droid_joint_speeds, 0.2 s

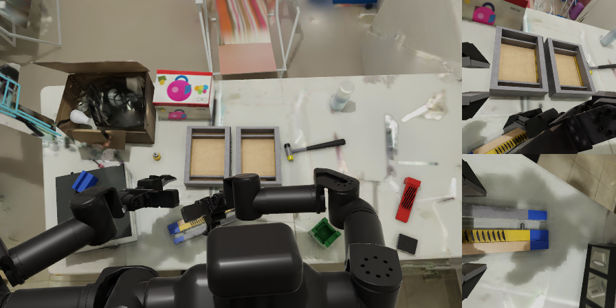R joints -51 -14 95 -97 -19 46 31, 239 139 47, -18 47 -87, 94 35 0, 81. L joints 51 88 18 -140 13 25 -18, 326 216 204, 40 -46 -79, -90 -4 -43, 30. Camera 36 23 1308, 33 0 -94, -3 -100 -1

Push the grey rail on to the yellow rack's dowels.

[0.02, -0.04, 0.01, -0.09, 0.00, 0.04, -0.03, 0.61, 0.00, 0.00, 0.00, 0.00, 0.00, 0.00, 0.00, 0.72]
